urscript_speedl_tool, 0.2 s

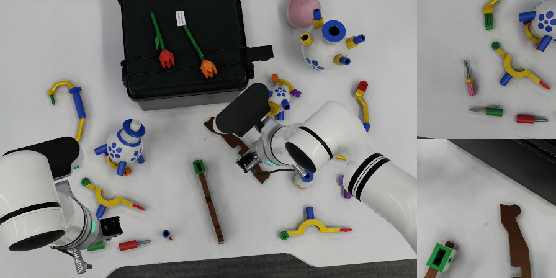R 80 945 236, -17 97 19, 73 0 68, 33. L -169 813 70, 0 100 1, 96 0 29, 21. Camera 977, 0 96 27, 100 0 0

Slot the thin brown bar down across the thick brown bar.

speedl(in_tool([0.001, 0.001, 0.052, 0.00, 0.00, 0.00]), a=5) # right
rq_move(119) # right
speedl(in_tool([0.000, 0.000, 0.000, 0.00, 0.00, 0.00]), a=5) # left
rq_move(166) # left
